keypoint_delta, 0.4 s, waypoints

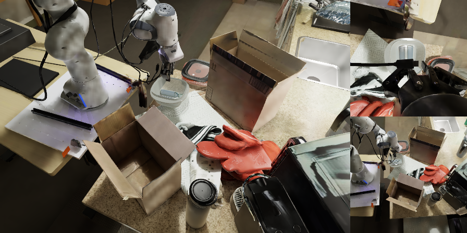R -28 702 835, 2 99 14, 30 -14 94, 40. Camera 845, 0 77 64, 100 0 0

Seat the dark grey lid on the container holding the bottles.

R530469522487494461490512470
